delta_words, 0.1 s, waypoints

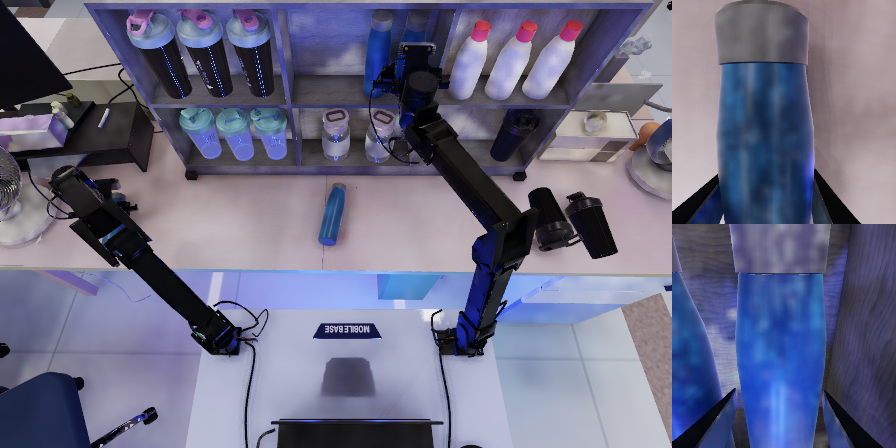R 168 554 719, 6 3 100, 100 -2 -6, 61. L -658 917 497, -16 98 13, 97 14 21, 53. Camera 952, 0 88 47, 100 1 0

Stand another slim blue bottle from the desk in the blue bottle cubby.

R right 1 up 6 near 33 tipaway 1 open 1 L right 15 up 42 away 2 tipaway 1 cw 1 tipleft 1 close 40
